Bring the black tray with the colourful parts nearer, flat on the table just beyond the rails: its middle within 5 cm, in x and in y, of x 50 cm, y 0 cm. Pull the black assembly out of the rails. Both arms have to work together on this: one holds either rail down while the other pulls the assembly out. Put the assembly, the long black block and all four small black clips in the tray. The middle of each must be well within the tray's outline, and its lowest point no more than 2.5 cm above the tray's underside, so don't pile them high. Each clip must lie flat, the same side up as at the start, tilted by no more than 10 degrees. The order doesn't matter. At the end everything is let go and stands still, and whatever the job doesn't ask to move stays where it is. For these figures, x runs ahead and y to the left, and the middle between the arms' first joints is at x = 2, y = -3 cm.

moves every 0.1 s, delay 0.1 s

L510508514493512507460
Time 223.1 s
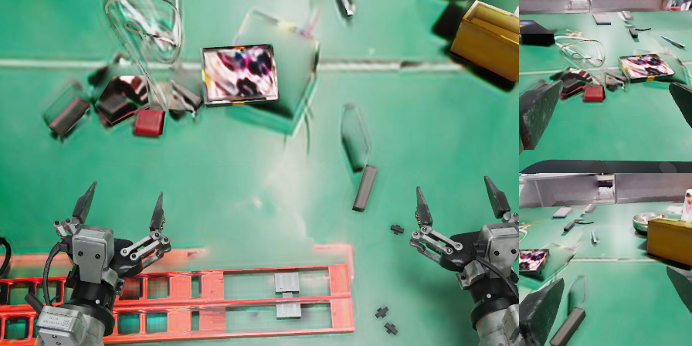C568 R560704332487525596599496514089e582684169 L456705332515524596599501484088e422686177

L519517527486523514460
L517512537486526518460
L519512537486527517462
L520513537486527517474
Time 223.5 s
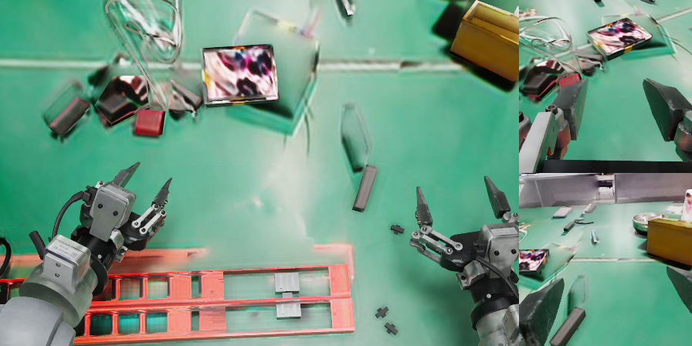C568 R560704332487525596599496514089e582684169 L466713342540551577584514447037e403685203

L518516538485527518486e424447620
L518516538485527517500e430416630
L509523538484527521500e463414628
L510525539482529522500e503435622
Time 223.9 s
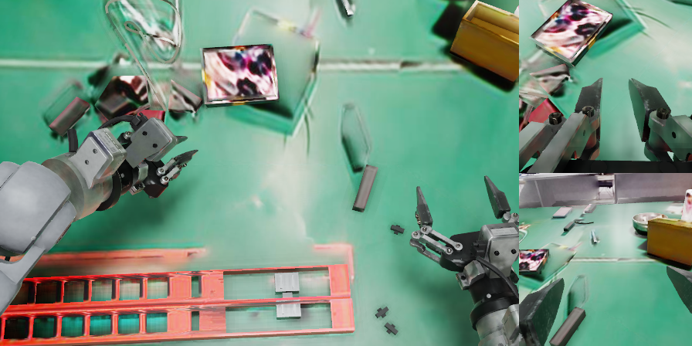C568 R560704332487525596599496514089e582684169 L477719354551572547555516418023e387668249

L509523544482530523500e532446620
L510518548484527521500e553454608
L510517546487522518500
L508521539491513511500
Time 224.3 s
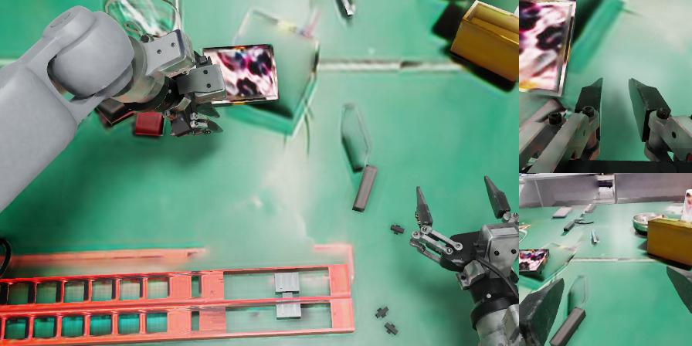C568 R560704332487525596599496514089e582684169 L485728368539592509512505401023e401652287

L508521535496505506500
L501518524498500503500
L502512514
L499505507
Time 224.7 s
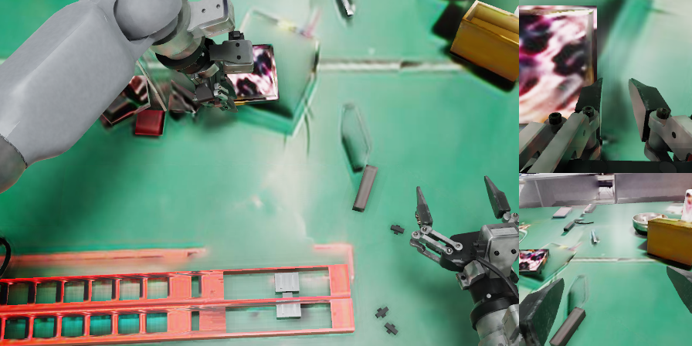C568 R560704332487525596599496514089e582684169 L489735377535594504507501400023e418648299

L499501502
hold
hold
L504504507
L508508514
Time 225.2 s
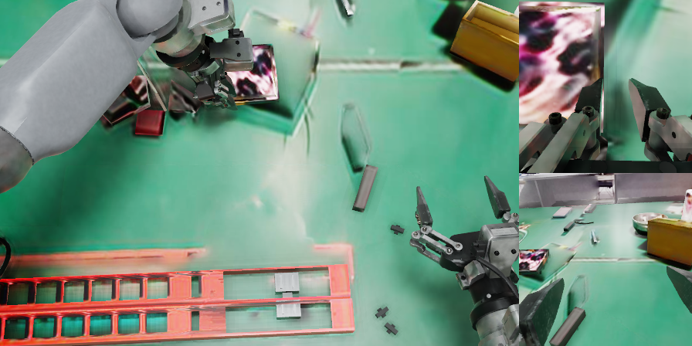C568 R560704332487525596599496514089e582684169 L489736379534594504507502400023e421649300

L506511510
L500513504
L497512501
L500509499
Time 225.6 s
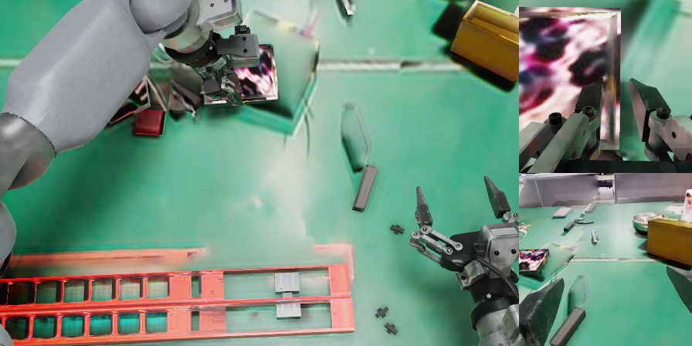C568 R560704332487525596599496514089e582684169 L491740381534594504508501400023e425649302

L500504500500500500477
L500503500500500501478
L501503499500500501487
L501502499
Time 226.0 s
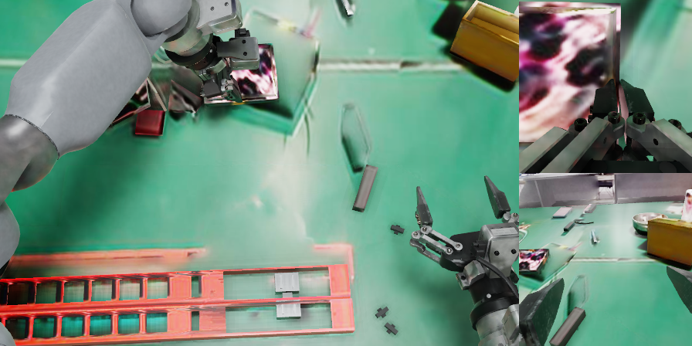C568 R560704332487525596599496514089e582684169 L491740382534594504508502400005e426650302

L501502499
L501502499
L501492499
L501483499
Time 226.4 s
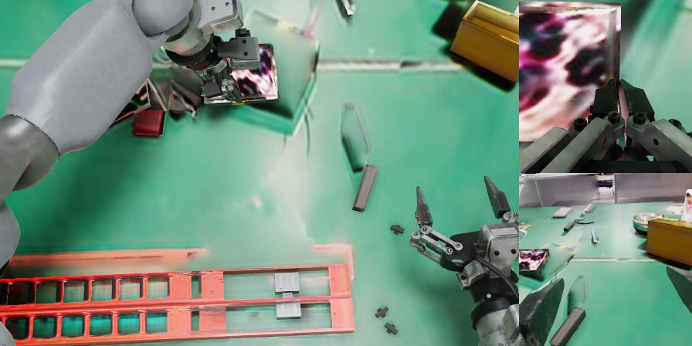C568 R560704332487525596599496514089e582684169 L491740381533594504508501400005e426649302

L500481501
L500485502
L500492500
L500496501
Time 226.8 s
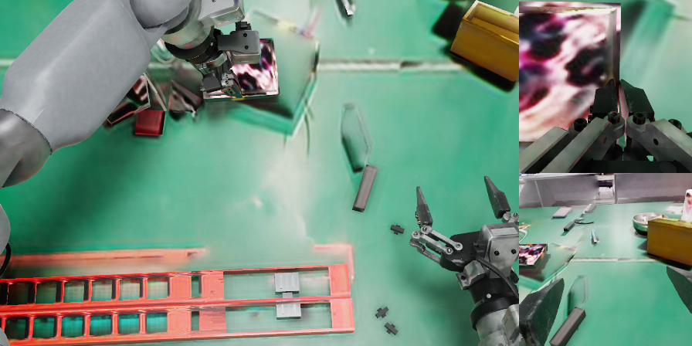C568 R560704332487525596599496514089e582684169 L491735381533594504507502400005e424648302

L500497501
L500497501
L500497501
L500497501
L500498501
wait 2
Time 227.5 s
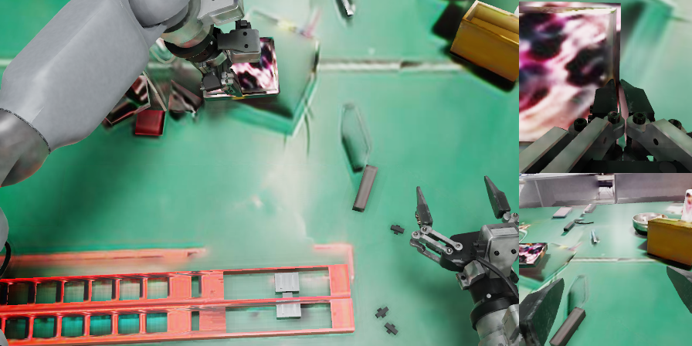C568 R560704332487525596599496514089e582684169 L491734381533594504507502400005e422648301

hold
L510499480500492499496
L521499459500484499496
L531501443500484499496
L537500440500486499496
L519502440500480504496e492392518
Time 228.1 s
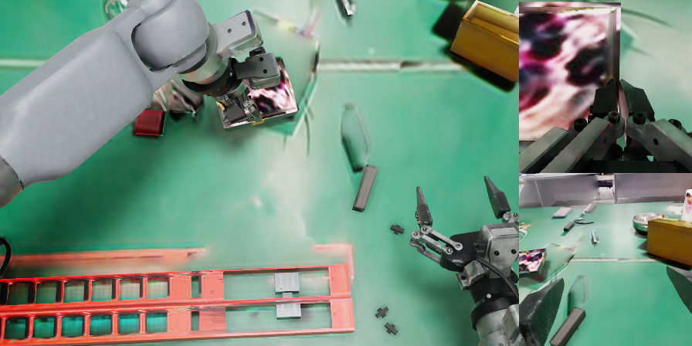C568 R560704332487525596599496514089e582684169 L505731368538592511525501403005e414643298

L507511427498473506496e494412511
L504517414496469507496e495442504
L504517407495468508496e497470501
L502519415495474508496e502487502
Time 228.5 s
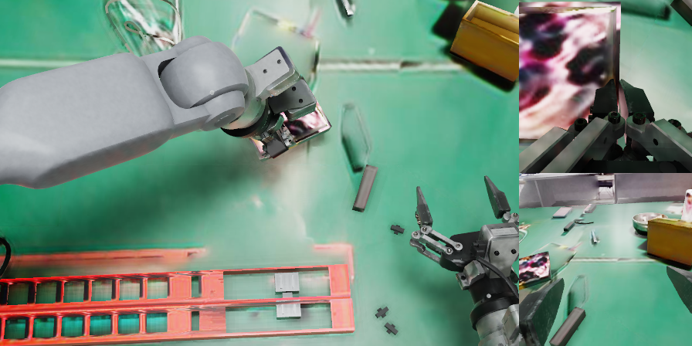C568 R560704332487525596599496514089e582684169 L512732352535591521549502413005e412627302

L503519428495480507496
L502519453497491504496
L506516479e514489508
L500510499e516476510
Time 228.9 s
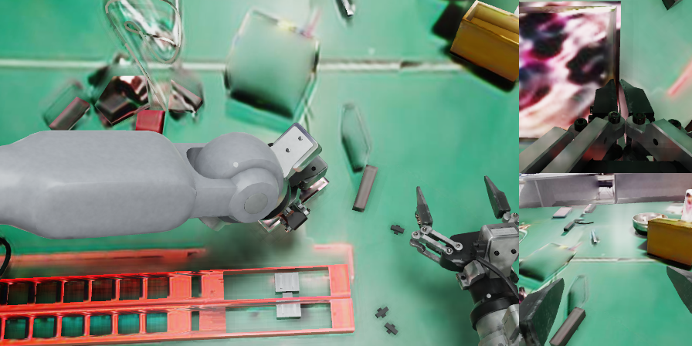C568 R560704332487525596599496514089e582684169 L513738333527594522564500423005e414626302

L496506503
L497505502500500501516
L498504500500500501516e512485506
L499503500500500501513e511485505
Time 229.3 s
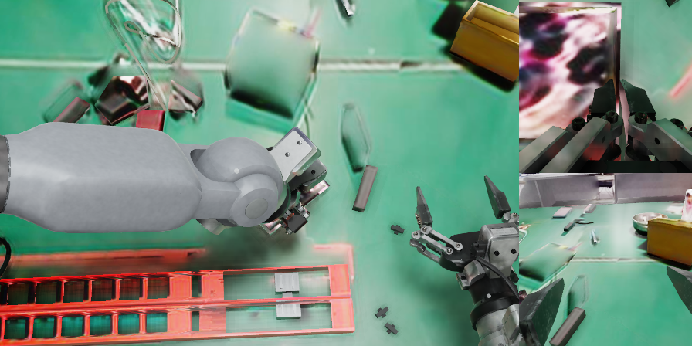C568 R560704332487525596599496514089e582684169 L513740333526594522564500423016e417621304

L498501501
L498502500
L499502500
L499502500
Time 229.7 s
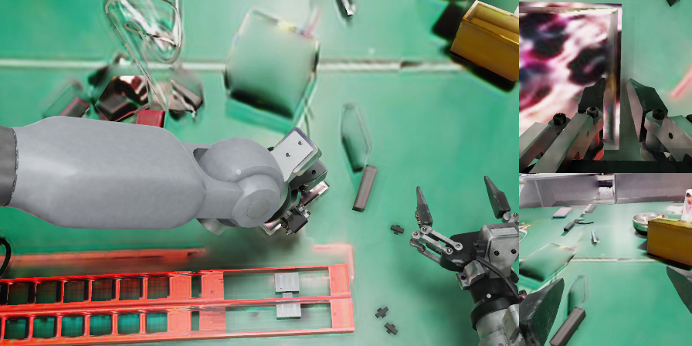C568 R560704332487525596599496514089e582684169 L513740334526594523563501423020e419618305

hold
hold
R484508490490495497465 L500482499
R469515481480491495465 L500462499
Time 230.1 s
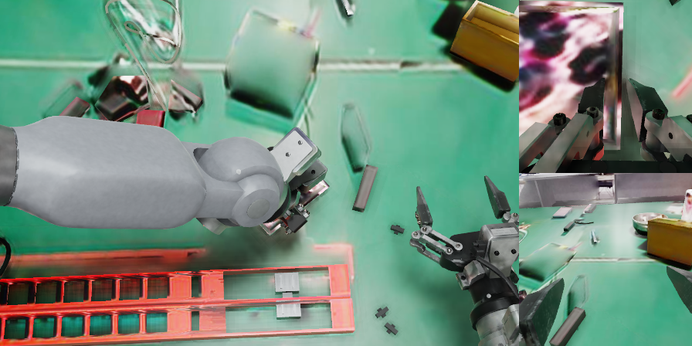C568 R559707331486532594599495516081e585684172 L512738333525594522563501423020e418616305

R460509479479489494474 L493469497502501499480
R459508479480488494491e598482569 L485489491502503499480e490476492
R459508480480490495500e639455618 L466502472500505499488e475478483
R459520474475489490500e624446650 L451500464502507499500
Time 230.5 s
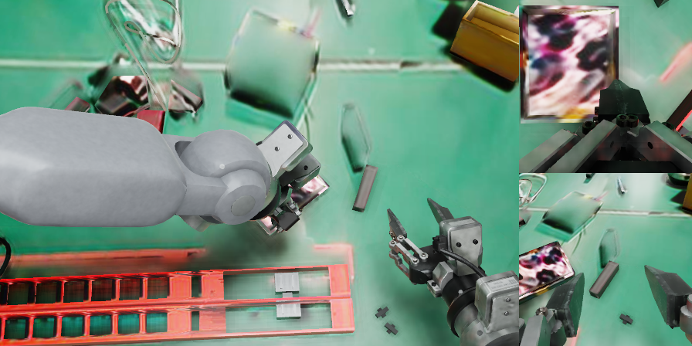C568 R544710325476555580596500528055e603682188 L506730330528593523560502420000e410608299

R460528468472492488500e580454662 L442502455501506498500
R465533465469496486500e535472654 L444501451500507497500
R469535466469501485500e490501632 L444501451500507497500
R468533469471505485500e458520613 L444501453500507497500
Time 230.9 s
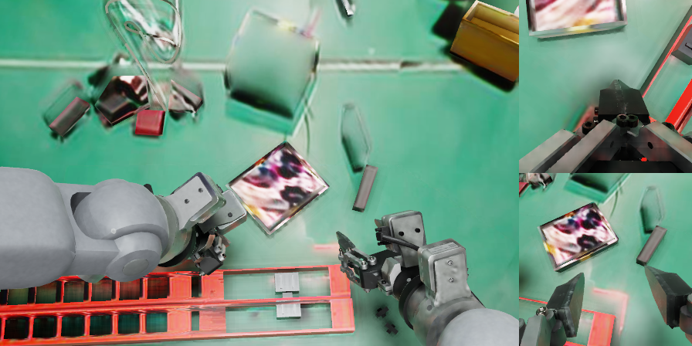C568 R529718316476578558595507530055e622675229 L481731314533591523551503414000e390604283

R460527475474508487500e461465656 L458506463500505498500
R454521481477510490500e456415675 L471511474500503499500
R470522486480513487500e449406653 L487511486
R480524490481516484500e437415623 L496510495
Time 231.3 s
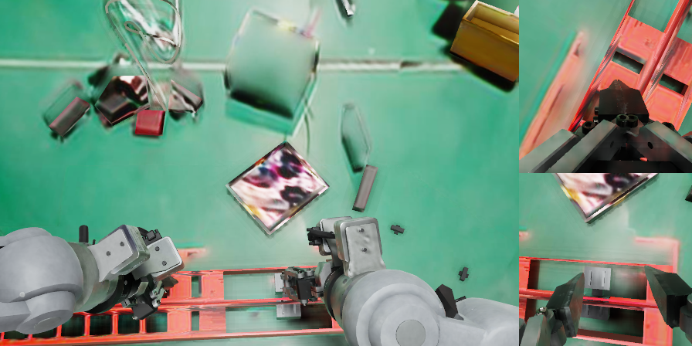C568 R510727305483593532598511518055e612668268 L468734304536591521545502411000e379603269

R491517500487513486500e446437581 L500505500
R494506513497506492500 L500502500
R497503506499502497500
Re495494505
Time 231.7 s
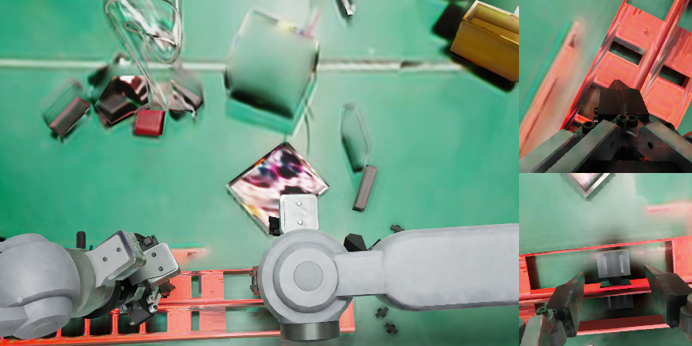C568 R507732305498598521600501505055e599651293 L468735303536591520545502411000e378604269

Re499494503
hold
hold
hold
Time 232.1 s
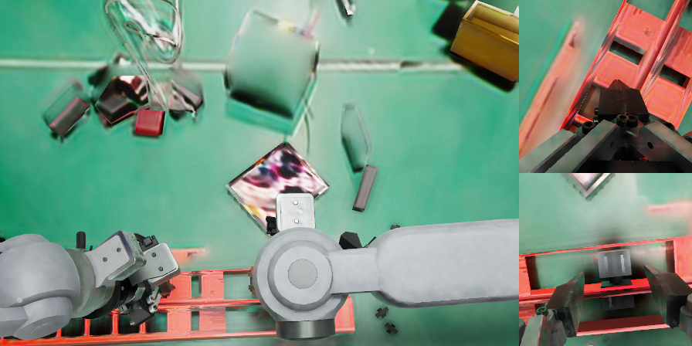C568 R507732305499598521600500505055e598650294 L468735304536591521546502411000e379604269

R501511501 L500504501
R501523502 L500508501
R503526500e497494504 L499509500
R503522499e495488507 L499507500
R503512502 L499504500
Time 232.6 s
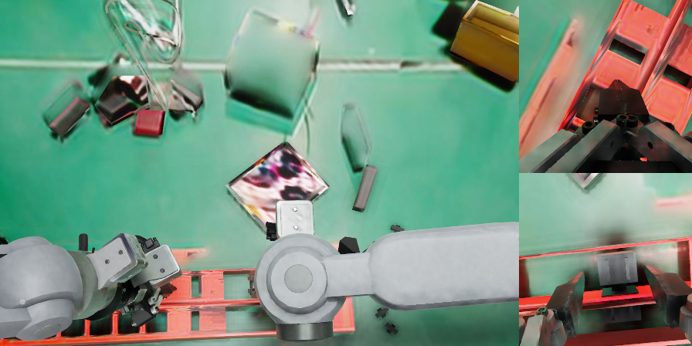C568 R507740306498598521600501505055e598650295 L468738304537591521545502411000e379605270

R502508501 L499503500
R500504500500500500460e496491505 L498503500
R500502500500500500460e497490505 L498503499
R501499502501500500460 L497503499
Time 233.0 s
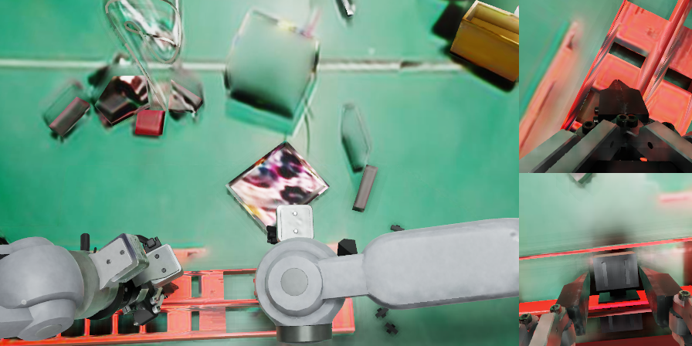C568 R507742306499598520600500505034e597648296 L469738304537590521545502411000e379605271

R500500501500500500467 L497503499
R500500500500500500467 L497503499
R500500500500500500467 L497503499
L497503499
L497503499
L497503499
L497503499
L497503499
L497503499
L497503499
L497503499
R500491500 L497503499
R500482500 L497503499
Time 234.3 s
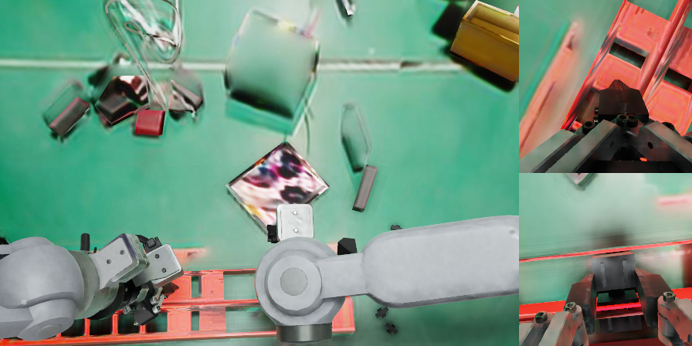C568 R508742305499598520600500504034e596644298 L469738304537590521545502411000e379605271

R499467501e500471509 L497503499
R500458502e500463511 L497503499
R499471515502496500490 L497503499
R499490522502492500490 L497503499
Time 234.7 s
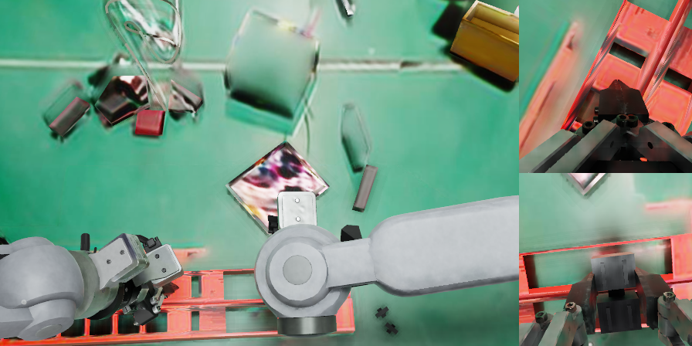C568 R507729307498598520600500507034e597636300 L469738304537590521545502411000e379605271

R501500541501486500490 L497503499
R502501558500480500490e509480499 L497503499
R504501571501478499490e506480500 L497503499
R505501573501478499490 L497503499
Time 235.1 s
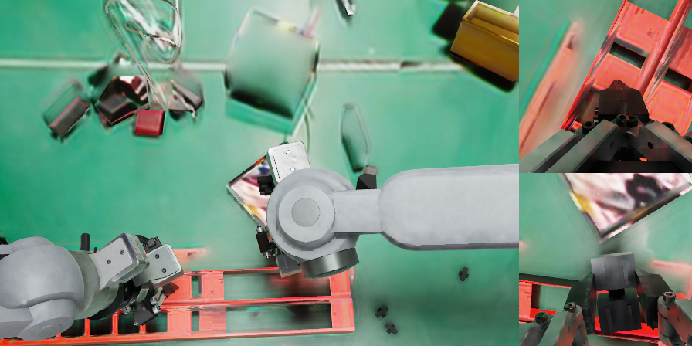C568 R506730325491598519593501537034e598629300 L469738304537590521545502411000e379605271

R505502568501480499490 L497503499
R504501564501481500490 L497503499
R502501544500487500490e463430515 L497503499
R511497538503490496490e465440510 L497503499
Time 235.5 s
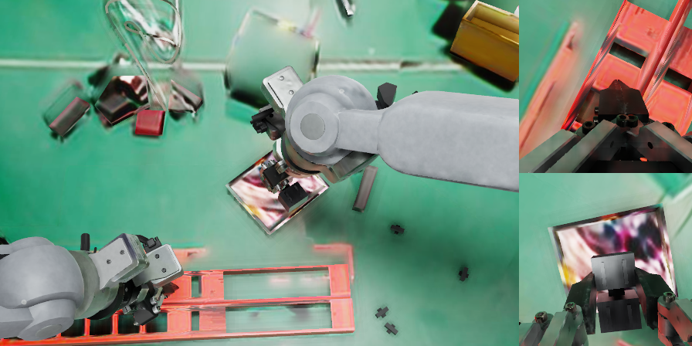C568 R505731346484598514579505561034e594619303 L469738304537590521545502411000e379605271

R512497526503496496490 L497503499
R506500509 L497503499
R502501501 L497503499
L497503499
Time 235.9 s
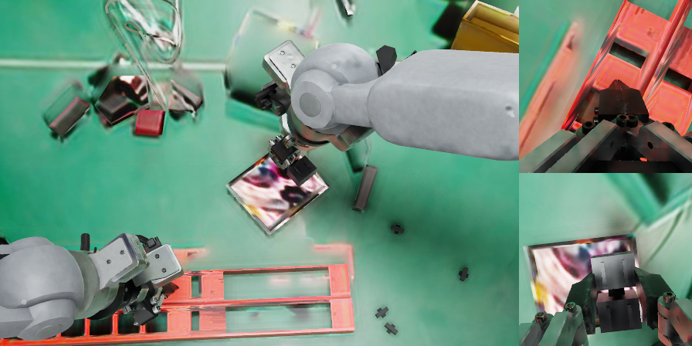C568 R509730352487598516577500564034e587608305 L469738304537590521545502411000e379605270

L497503499
L497503499
L497503499
L497503499
R501507501 L495490499500499500540
R502515501500499500490 L494477499500499499540
R502518500e488497503 L481466503502495495540
R501517499e484491503 L467464506505490493540
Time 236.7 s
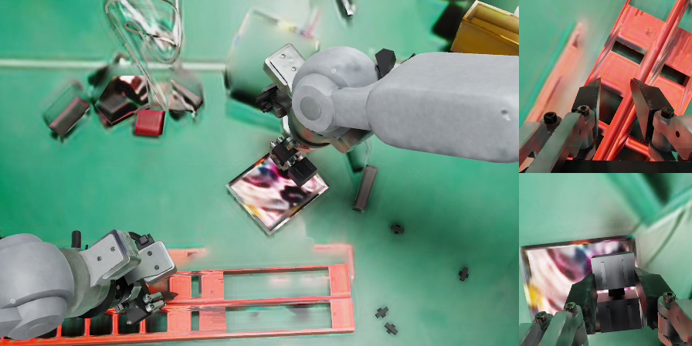C568 R509735352486598515577501564034e586609306 L465730304539589523547502412039e374607256

R503510502 L461468506505488492540
R503506501 L468470504505490491538
R501503501500500500514e489489501 L478478506504492494523
R500502500500500500513e486486501 L491481508503493493510e509553444
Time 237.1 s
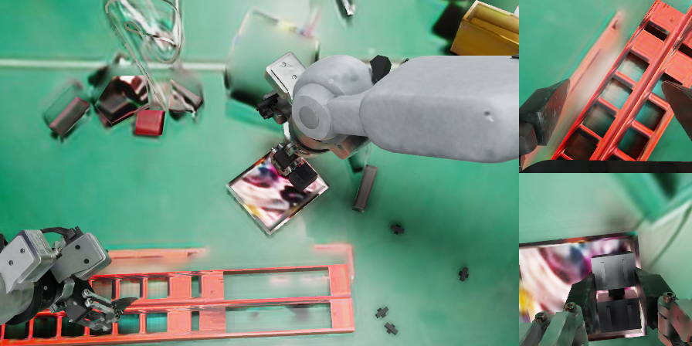C568 R509737352486598515577501564035e582607306 L450721306543584532559501419085e365620221

R501502500501500500511 L496487506502497496500e504511482
L497498501
hold
hold
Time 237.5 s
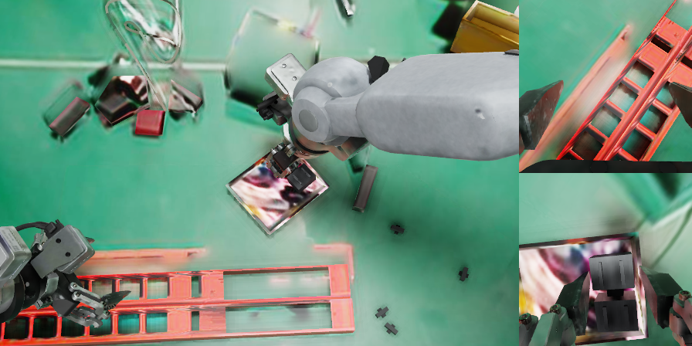C568 R509738352486598516577500564046e580603306 L449717308545582535561501421088e366630211

hold
R500480500
R500461500
R502468502501504500496
R507488500500508500500e498483496
